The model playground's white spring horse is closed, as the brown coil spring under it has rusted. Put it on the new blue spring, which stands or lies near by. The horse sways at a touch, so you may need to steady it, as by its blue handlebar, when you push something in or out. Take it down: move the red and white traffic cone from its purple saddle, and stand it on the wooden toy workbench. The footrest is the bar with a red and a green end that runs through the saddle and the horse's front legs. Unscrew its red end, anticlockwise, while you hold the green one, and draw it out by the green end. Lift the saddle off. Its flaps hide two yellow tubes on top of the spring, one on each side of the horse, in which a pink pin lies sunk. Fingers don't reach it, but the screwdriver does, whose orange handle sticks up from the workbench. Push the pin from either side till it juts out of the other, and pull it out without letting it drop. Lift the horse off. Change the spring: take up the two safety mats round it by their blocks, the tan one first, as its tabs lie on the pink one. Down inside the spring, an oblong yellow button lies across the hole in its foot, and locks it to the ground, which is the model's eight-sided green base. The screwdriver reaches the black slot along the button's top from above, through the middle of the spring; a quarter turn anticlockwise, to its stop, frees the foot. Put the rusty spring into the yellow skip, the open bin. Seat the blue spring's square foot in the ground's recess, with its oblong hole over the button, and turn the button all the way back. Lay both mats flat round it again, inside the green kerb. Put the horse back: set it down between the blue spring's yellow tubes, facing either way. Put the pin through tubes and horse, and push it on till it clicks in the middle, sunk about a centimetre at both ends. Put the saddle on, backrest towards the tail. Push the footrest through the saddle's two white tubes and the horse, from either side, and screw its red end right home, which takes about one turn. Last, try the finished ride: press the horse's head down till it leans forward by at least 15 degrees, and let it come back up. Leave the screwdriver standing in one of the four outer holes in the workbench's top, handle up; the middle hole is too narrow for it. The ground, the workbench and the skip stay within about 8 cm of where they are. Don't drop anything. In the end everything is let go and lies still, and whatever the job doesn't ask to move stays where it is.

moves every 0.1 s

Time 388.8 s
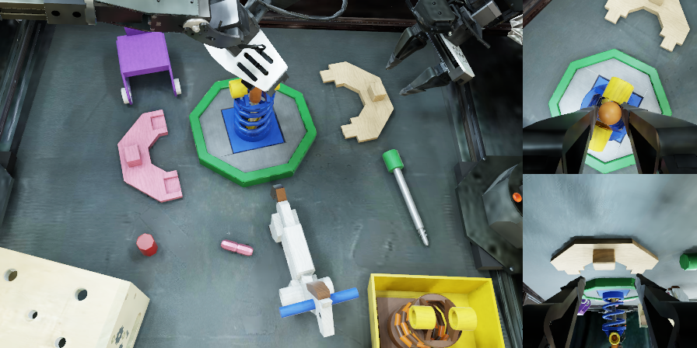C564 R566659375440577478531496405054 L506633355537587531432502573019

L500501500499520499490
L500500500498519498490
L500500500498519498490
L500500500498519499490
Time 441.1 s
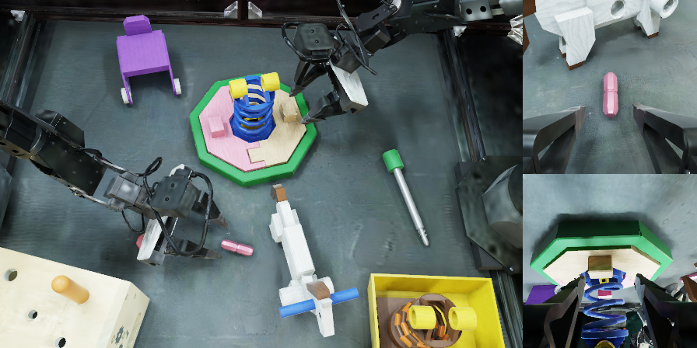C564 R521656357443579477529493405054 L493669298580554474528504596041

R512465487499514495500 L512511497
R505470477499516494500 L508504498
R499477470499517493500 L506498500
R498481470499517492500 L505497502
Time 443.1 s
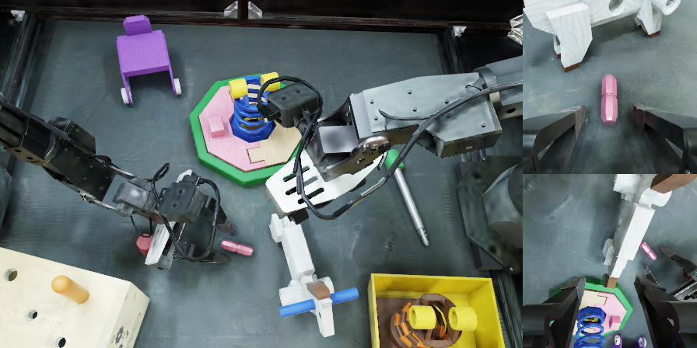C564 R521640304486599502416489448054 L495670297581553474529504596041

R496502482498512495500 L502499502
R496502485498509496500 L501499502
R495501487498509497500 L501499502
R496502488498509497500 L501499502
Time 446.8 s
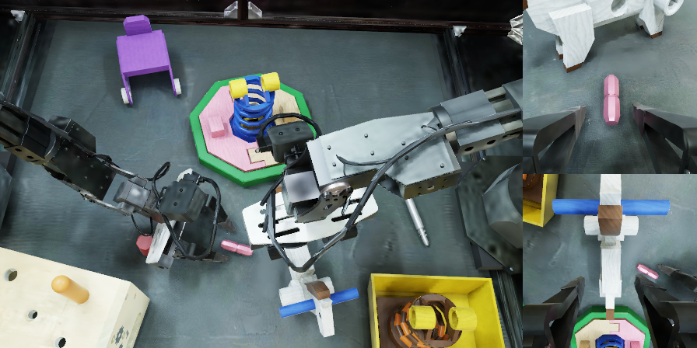C564 R520643292497600498404496471054 L495670298581553474528504596034

R505521508502502499500 L500500500499500499460
R507527509502502498500 L496492501500500501473
R506529507502501497500 L491485499500500503486
R505525505 L494479499500500501486
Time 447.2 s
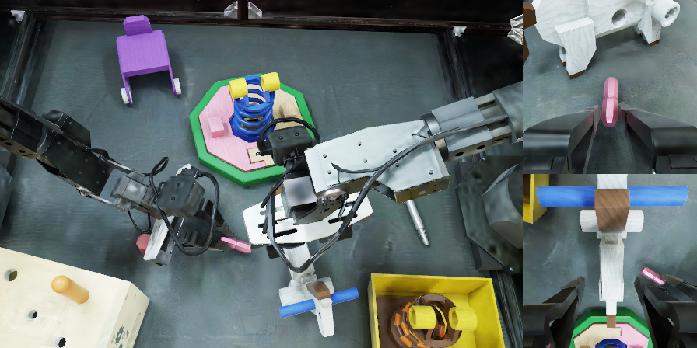C564 R520648294496600499404496472054 L495667298581553474528504596014

R505520505 L499481499500500500486
R506517504 L501485499
R506514504 L502488499500501500490
R506512503 L503490499
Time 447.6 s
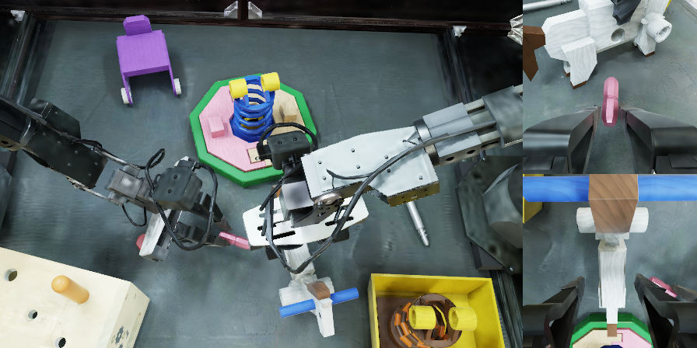C564 R520653294496600500404497472054 L495660298581553473529504596014

R506510502 L503495499
R506508502 L501500500
R504505499501500499500
R502503498500499499500
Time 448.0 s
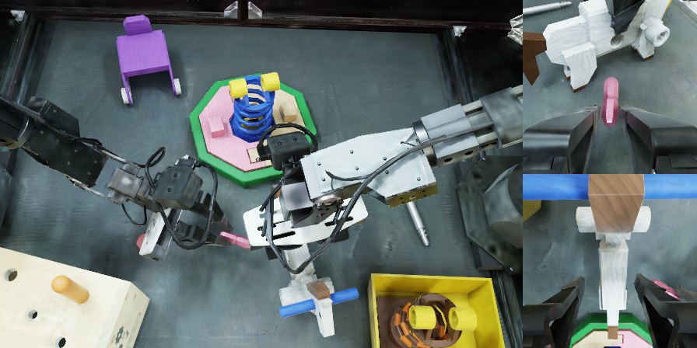C564 R520654295497600500404497472054 L495660298581552473529504596014

R500500495 L500502499
R499499495499499500500 L500502499
R498498495 L500503499
R498499495 L500503499
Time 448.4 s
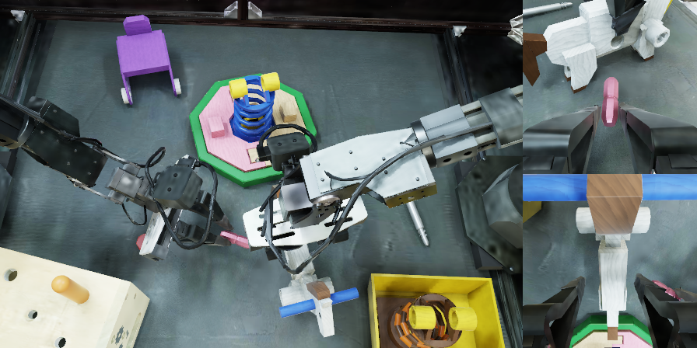C564 R520654294497600500404497473054 L495659298581552473529504596014

R498499495 L500503500
R499499496 L500503500
R499500496 L500502499
R499500496 L500503500
R499499496 L499504499
R500500496 L500503500
R499499496 L500503500
R500500497 L500503500
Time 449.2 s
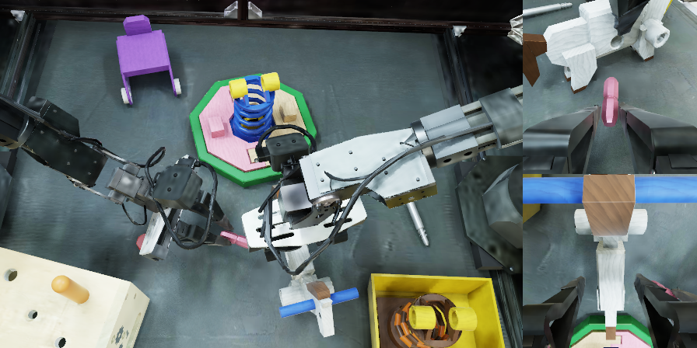C564 R520653294496600499404496472054 L495659298581552473529504596014

R500500498 L499504500
L500503500
L500503500
L500503500
L500503500
L499503500
L500503500
L500503500
L500503500
L500503500
L500503500
L500503500
L500503500
L500503500
L500503500
R500500500500500500460 L500503500
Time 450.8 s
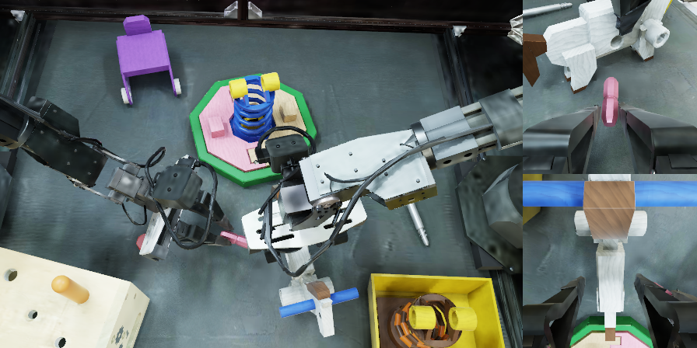C564 R520653294497600499404496472054 L495659298581552473529504596014

R500500500500500500460 L500503500
R500500500501500500460 L499503500
R500500500500500500475 L499503500
R500500500500499500475
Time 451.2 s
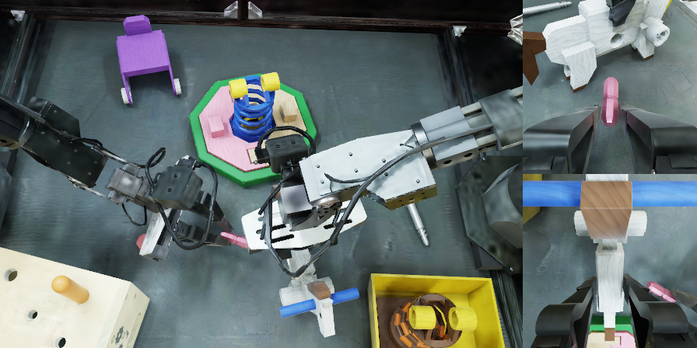C564 R520653293496600499404496472026 L495660298581552473529504596014

R500500500500500500475
R500486500
R501472500
R498460503
R496453506
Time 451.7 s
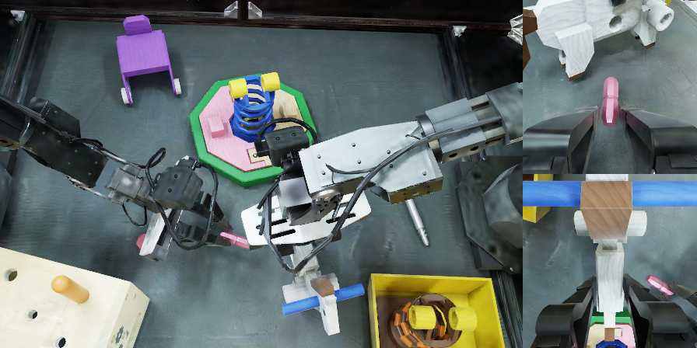C564 R520648294499600500404499471026 L495660298581552473529504596014

R494448513
R493445520
R490441532499502503490
R489441540
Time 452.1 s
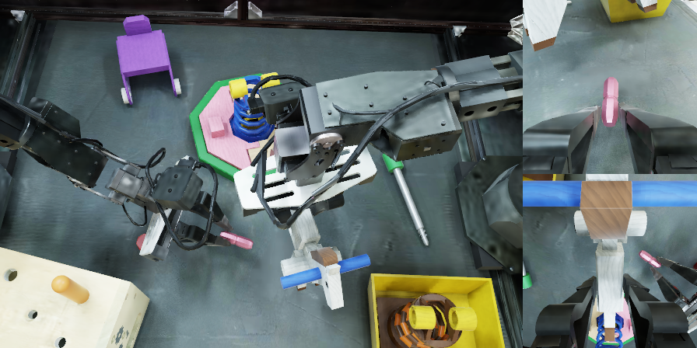C564 R517630300499600499405499470026 L495660298581552473529504596014

R486444548499501502490
R485449551
R487462548
R489474543
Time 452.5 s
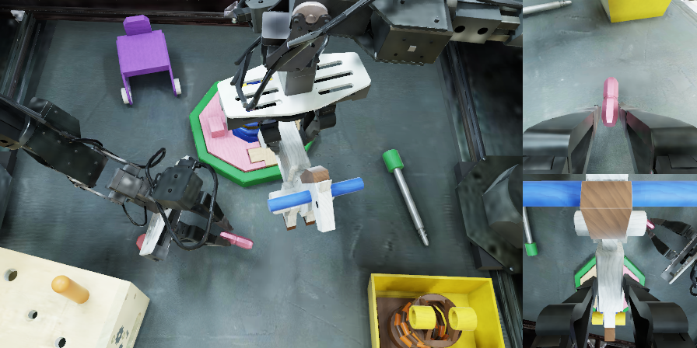C564 R513615317498600498405497470026 L495660298581552473529504596014

R489479540
R491484528
R491487529
R490488534
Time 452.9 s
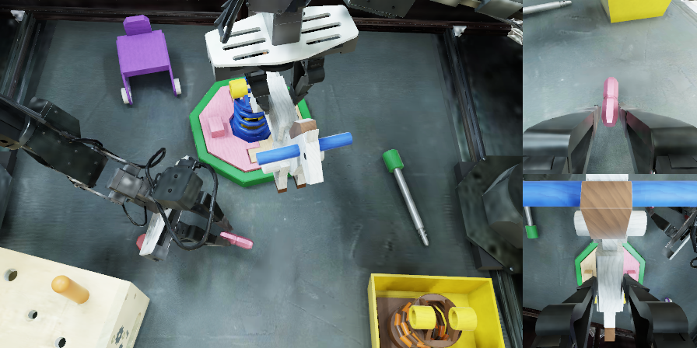C564 R510611326498600498405498470026 L495660298581552473529504596014

R489487539499501501490
R493490533
R492496533
R490501534
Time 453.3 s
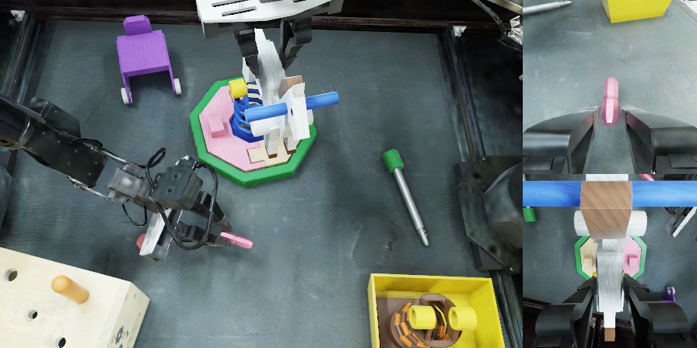C564 R507609338498600497404498471026 L495660298581552473529504596014

R489504538
R494501530
R496505523500501500490
R496509518
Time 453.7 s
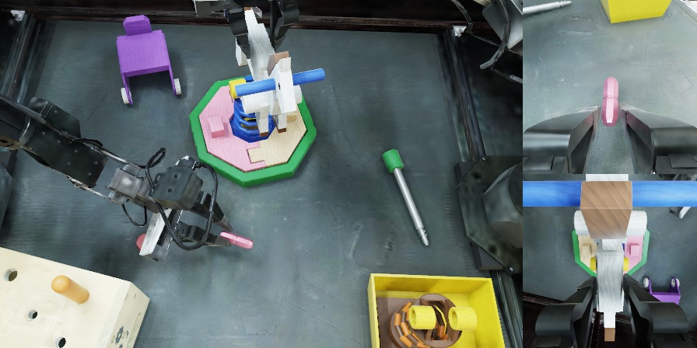C564 R504612348499600496404498471026 L495660298581552473529504596014

R495511516
R496508516
R498503513
R499503510
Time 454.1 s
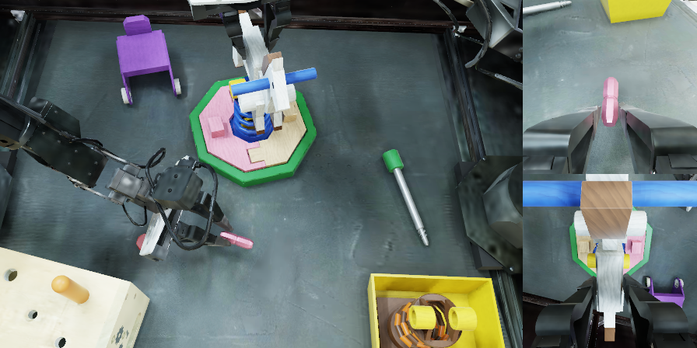C564 R503616351500600496405499470026 L495660298581552473529504596014

R499503507
R500505506
R502507506
R502508506
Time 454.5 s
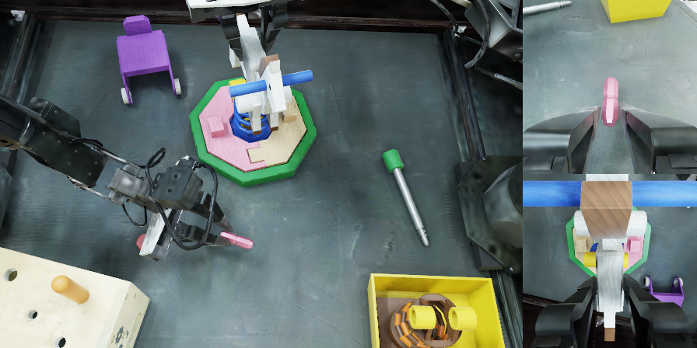C564 R502619352499600496405498470026 L495660298581552473529504596014

R503507505
R503504505
R503501505
R503498504
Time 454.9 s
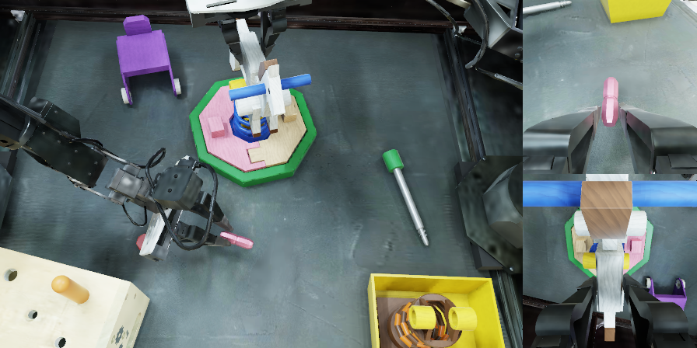C564 R502621353499600496405498470026 L495660298581552473529504596014

R503497503
R503497503
R503497503
R503497504
R503497503
R503496503
R503496503
R503496503
R503496503
R503496503
R502496503
R502496502
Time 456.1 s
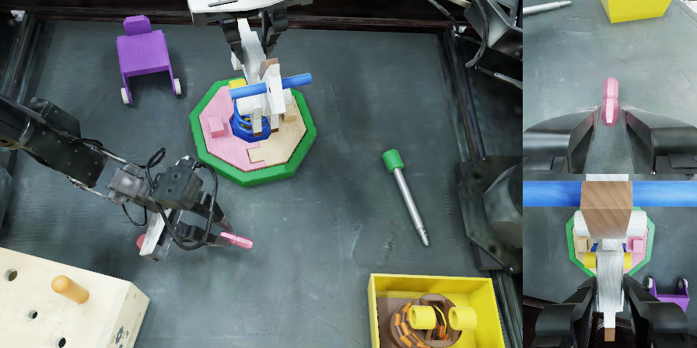C564 R502621353499600496404498471026 L495660298581552473529504596014

R501496501
R501496500
R500495500
R501495500
R501495500
R500495500
R501495500
R501495500
R501495500
R500495500
R501495500
R501497502499501502490
R502500504
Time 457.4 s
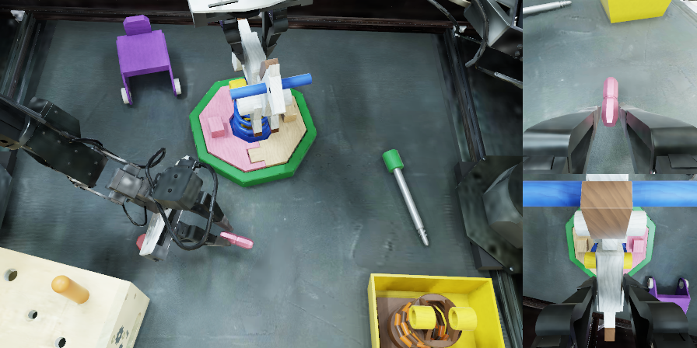C564 R502622354499600496404498471026 L495660298581552473529504596014

R502499503
R502499503
R501499503
R501497502
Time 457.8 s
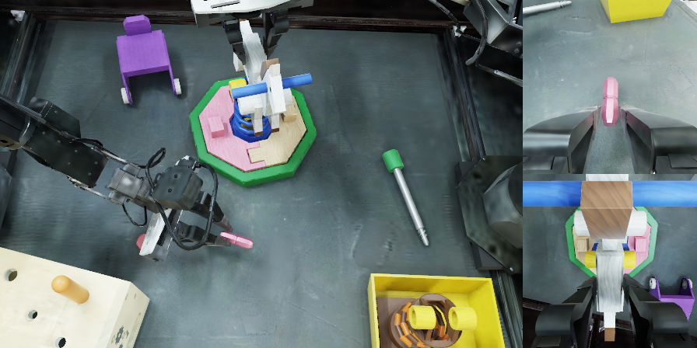C564 R503624355499600495404498472026 L495660298581552473529504596014

R501495501
R501494500
R500497499500500501490
R500500497500500500490
R500499498
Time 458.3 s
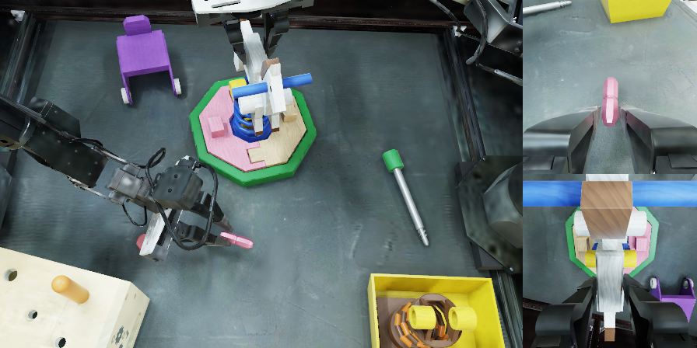C564 R503625356499600495404498472026 L495660298581552473529504596014

R500499498
R500498498
R500498498
R500498498
R500498498
R500498499
R500498499
R499498499
R499498499
R499498499
R499498499
R499498499
R499498499
R499498499
R499498499
R499498499
R499498500
hold
R498500501501499502490
R498500500503499502490
hold
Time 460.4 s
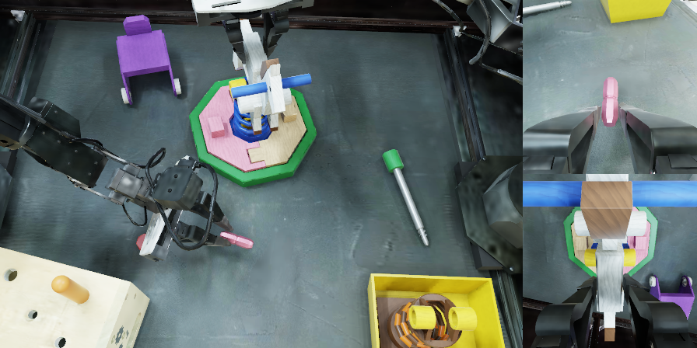C564 R503624356498600496404497472026 L495660298581552473529504596014

hold
hold
hold
hold
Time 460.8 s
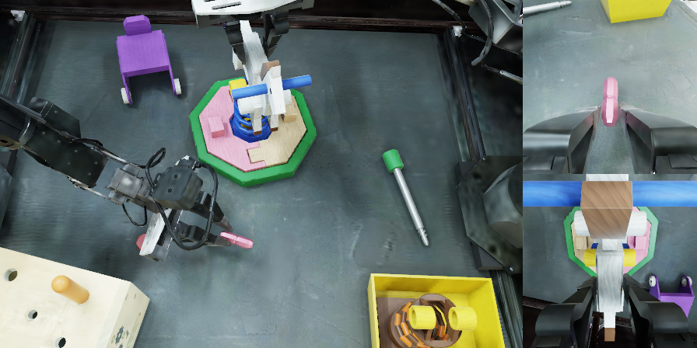C564 R503625356498600497404497471026 L495660298581552473529504596014

hold
R500501502499500501490
R501503505498501501490
R502503505
R502505505
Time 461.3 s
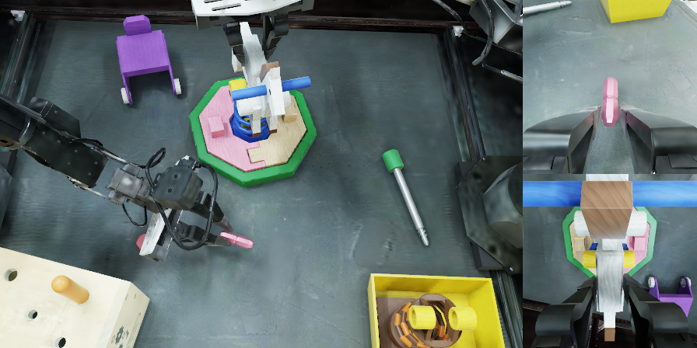C564 R503625356497600496404496472026 L495660298581552473529504596014

R502505505
R501506504
R501505504
R502506504
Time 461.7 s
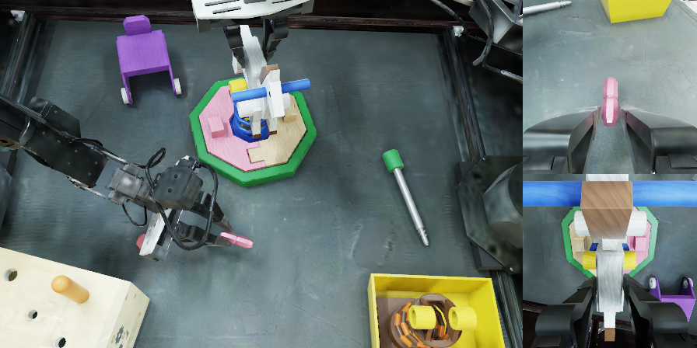C564 R503627356497600496404496472026 L495660298581552473529504596014

R502507504
R502507504
R501507504
R501508504
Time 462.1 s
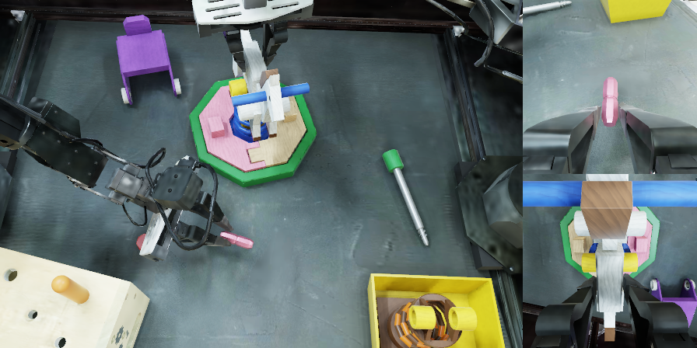C564 R503629356497600496404496472026 L495660298581552473529504596014

R502508504
R502509504
R502509504
R501508503
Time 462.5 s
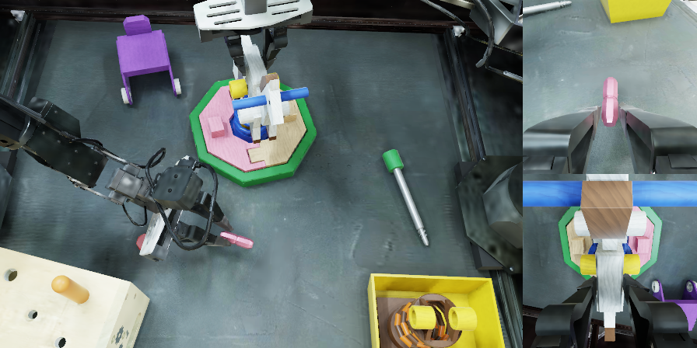C564 R503632356497600496404496472026 L495660298581552473529504596014

R501509502
R501507502
R501504502
R500503499
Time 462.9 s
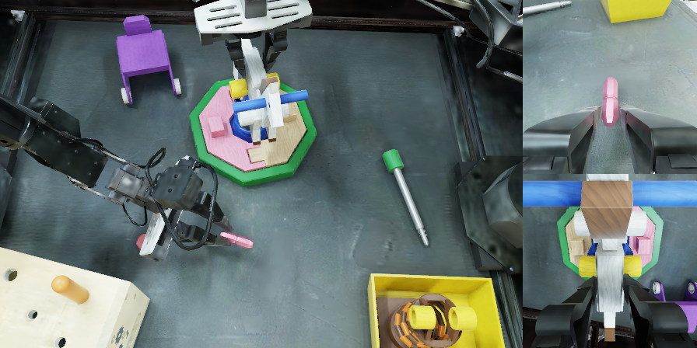C564 R503633356497600496404496472026 L495660298581552473529504596014

R499503496500499499490
R500503498
R500502497
R500502497
R500502498
R500502498
R500502498
R500502498
R500502498
R500502498
R500502498
R499502498
R499502498
R499502498
R499502498
R499502498
hold
R500502498
R500502498
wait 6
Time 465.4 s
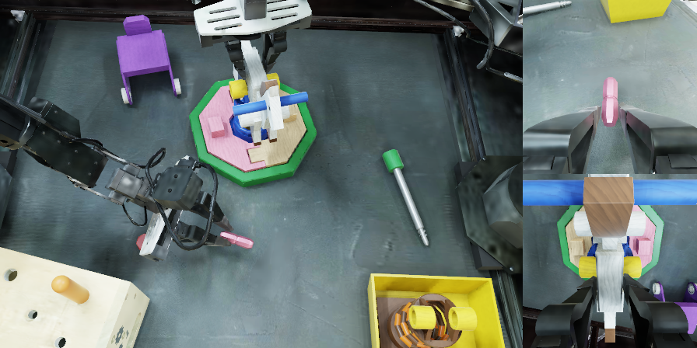C564 R503633356497600497404496472026 L495660298581552473529504596014

hold
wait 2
R500501501499500500525 L494494512500496500490
R500501500499500500525 L489487525500491500490
R500501501500500500522 L490488523500492500490
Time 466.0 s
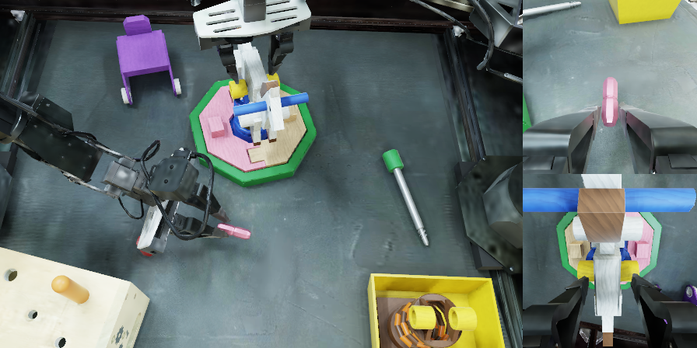C564 R503634354497600495404496471048 L494658302582552477524504597014

R499489504 L488487526500491500490
R498477507502501501500 L485486529500490500490
R496469508502501503500 L483484533500489500490
R497469508503498504500 L482483536500489500490
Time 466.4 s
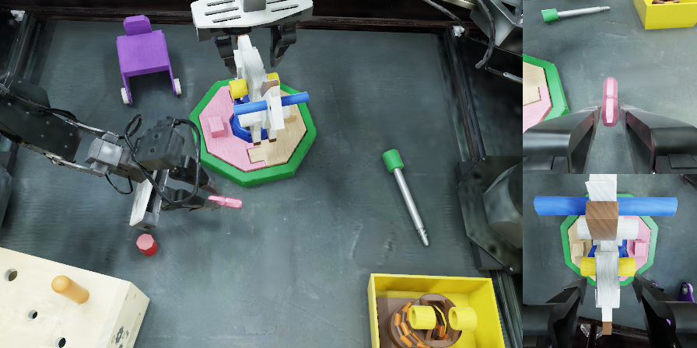C564 R503628354498600495405496470050 L490652312585552487513504599014

R500470508503496505500 L481483536500488501490
R501470508503494505500 L482484534500489501490
R503470508504492507500 L481485533499489501490
R504472508505490508500 L481485534499488500490
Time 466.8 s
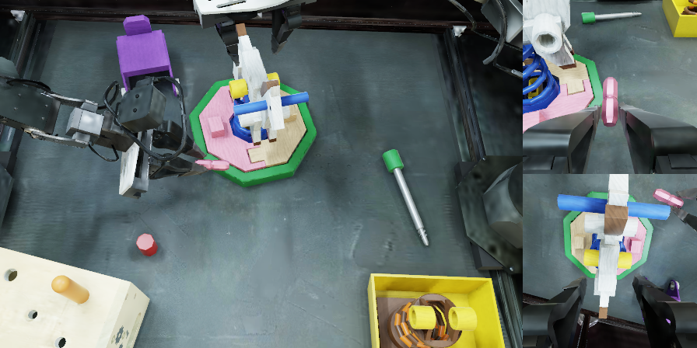C564 R503620354494600496408493461050 L485646324586551498500504600014

R504475509506490509500 L482485534500488500490
R507481509506488509500 L482485534500488501490
R507484509506487510500 L482485535499488501490
R507487510505490508500 L484488529499490501490
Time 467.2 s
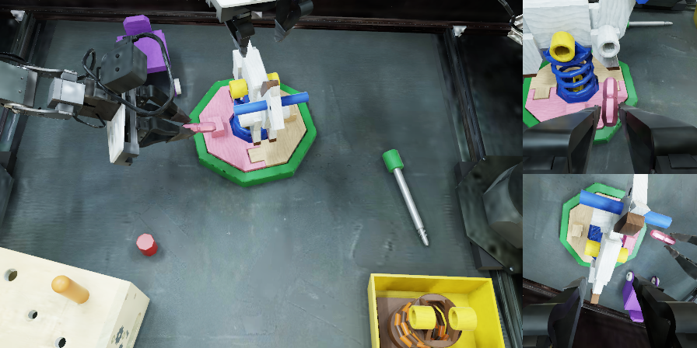C564 R504615354485599500418487445050 L480640336585551510486504599014

R506489510506488509500 L490490528500492501490
R507490511506486511500 L496491526500493501490
R508490511507484513500 L506493524500494500490
R508491511507483513500 L515494520501495499490
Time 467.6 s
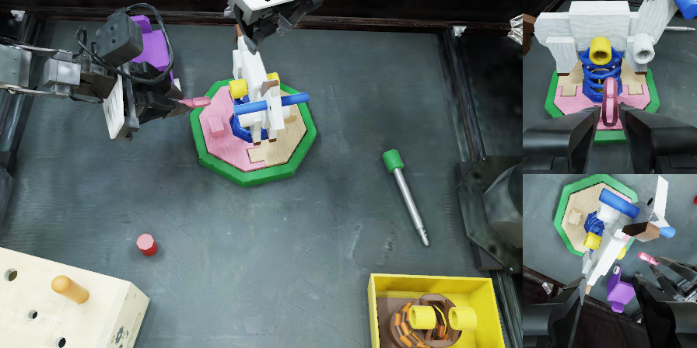C564 R506613354473596501433482428050 L479637344584552517478504597014

R507495511507483513500 L513498512
R507498511506483512500 L507500506
R507500510506484512500 L504500502
R507502510506484512500 L503500502
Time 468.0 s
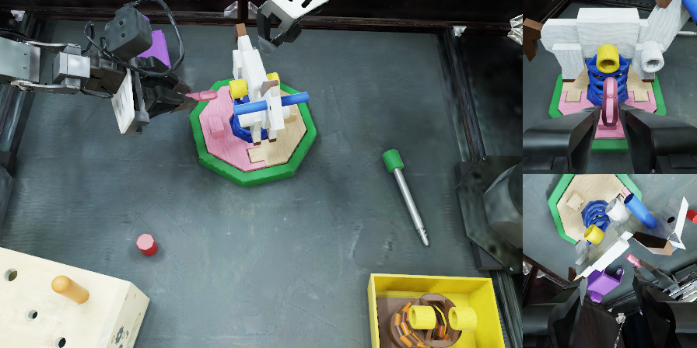C564 R508613354460592499456480413050 L481637346584552519476504597014

R506503510506484513500 L503500502
R506504510506484513500 L502500501
R506506510506484513500 L503500501
R506507509506484512500 L503500501
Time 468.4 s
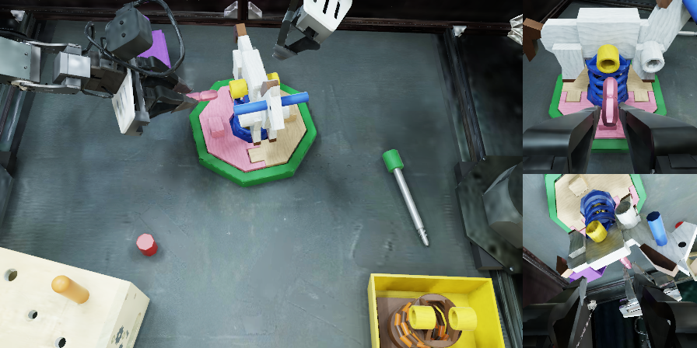C564 R510615354448585494482482403050 L481637346584552519476504597014

R506510509505484512500 L503500501
R507513509505484512500 L502499501
R507518509504484512500 L503499501
R507521509504485512500 L503500501
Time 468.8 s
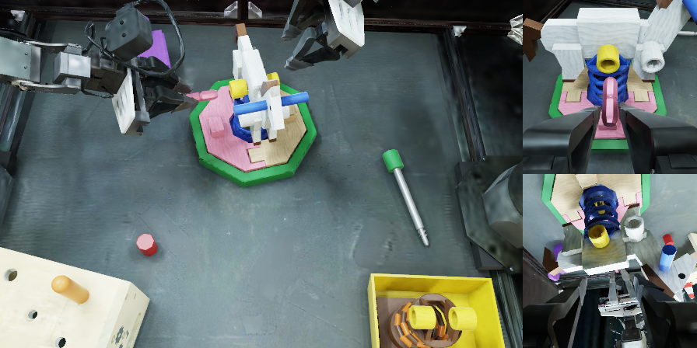C564 R512620354440578485510488401050 L481637346584552519476504597014

R505521508503488510500 L503500501
R504520509502491508500 L502500501
R503518508501493506500 L503499501
R503517508500496504500 L503499501
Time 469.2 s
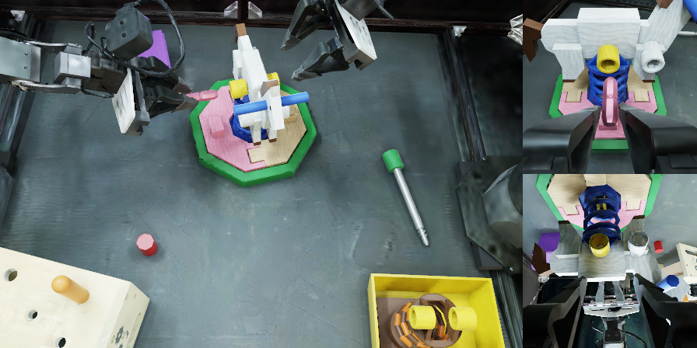C564 R513625354434572479526495404050 L481637347584552519475504597014

R503516508499498503500 L503499501
R502515508499499502500 L503499501
R502514509499499502500 L502500501
R502514508499498501500 L503499501
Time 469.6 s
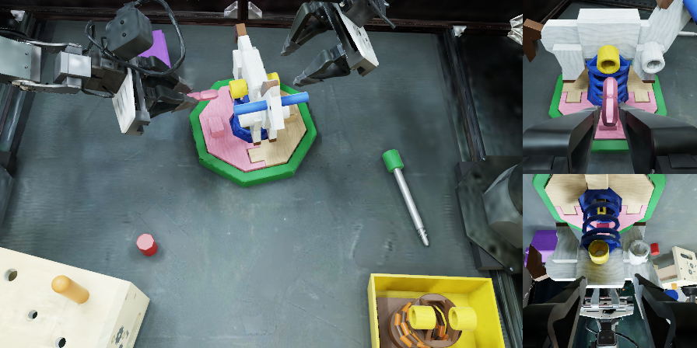C564 R514628354433570476532498405050 L481637347584551519475504597014

R502514509499499501500
R502512508499500501500
R502510508
R502508508
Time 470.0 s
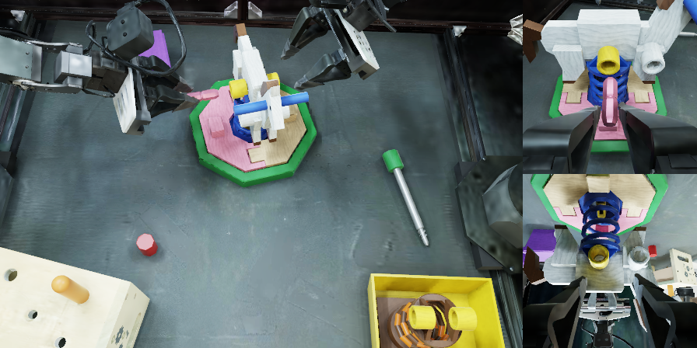C564 R514630354432569474534499406050 L481637347584551519475504597014

R501507508
R501506508
R501507508
R501507508
R501507508
R502506507
R501505508
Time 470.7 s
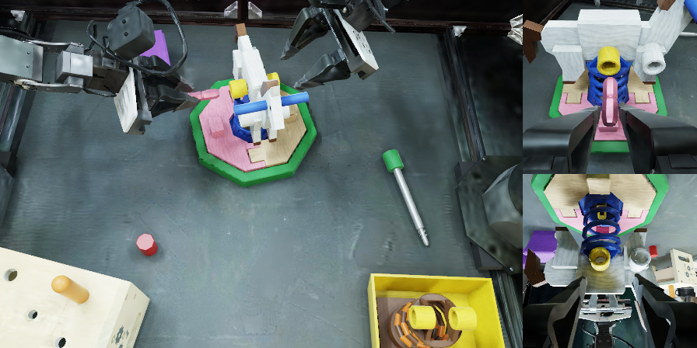C564 R514630355432569474534498406050 L482637347584552519475504597014

R501504506
R501505505
R501504505
R501503505
R501503505
R501503505
R501503505
R501503505
R500503505
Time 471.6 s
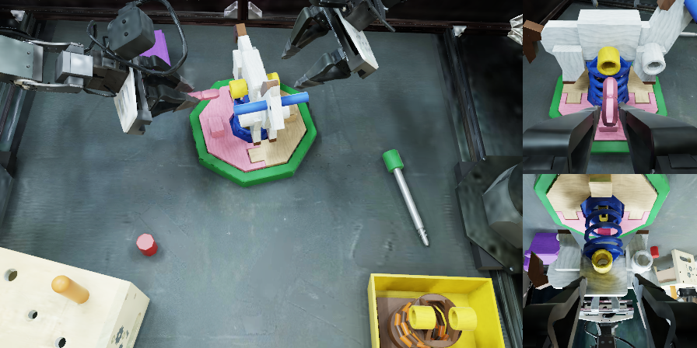C564 R515631356432569475533498406050 L482637347584552519475504597014

R500502503
hold
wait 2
R494506498
R488511496501499501500
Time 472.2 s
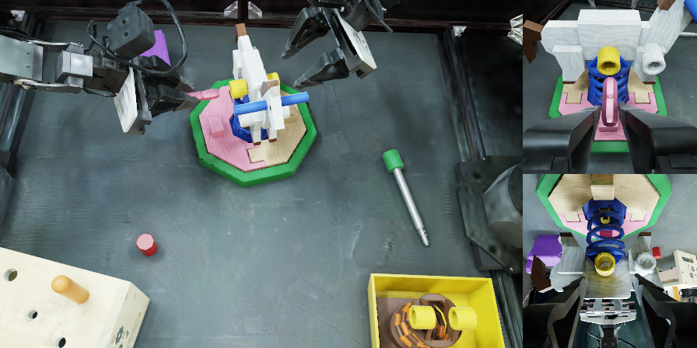C564 R514632357432569475532498405050 L482637347584552519475504597014

R484514495
R484515492
R489509494
R488504497501499502500
